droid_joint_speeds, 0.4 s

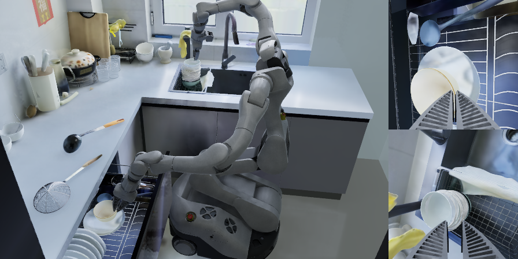R joints 87 -53 -164 -97 -101 71 -16, 348 -570 159, 21 -38 -90, -42 79 -43, 24. L joints 56 65 24 -83 22 10 -53, 431 513 -169, 44 5 -90, -89 -11 -44, 3. Base. Camera -247 1573 1109, 22 -79 -56, -96 -27 0

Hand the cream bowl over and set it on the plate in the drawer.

[-0.13, -0.06, -0.04, 0.07, -0.06, -0.14, 0.03, 0.80, -0.06, -0.07, 0.11, 0.30, 0.08, -0.38, 0.22, 1.00, 0.000, 0.000, 0.000]
